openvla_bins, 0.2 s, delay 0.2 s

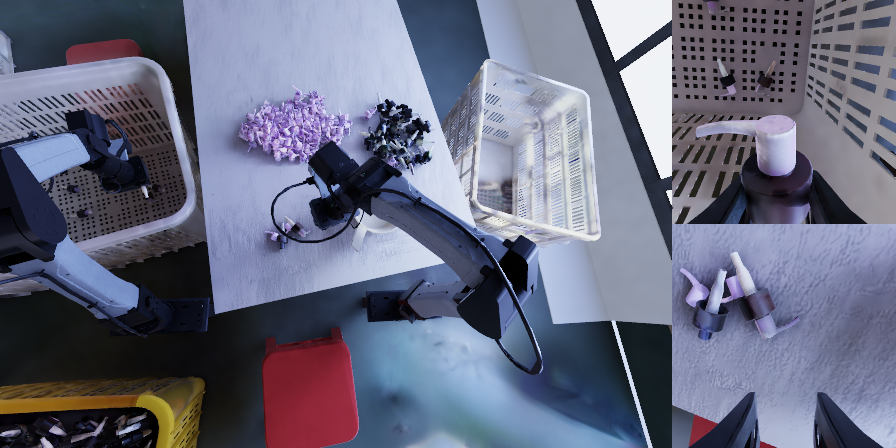R -34 -12 653, -40 27 88, 83 -31 47, 29. L -549 -115 751, -17 14 98, 91 -37 21, 29. Camera 1157, 14 -27 -95

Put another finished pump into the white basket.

114 137 132 120 130 139 78 114 138 170 125 129 126 49
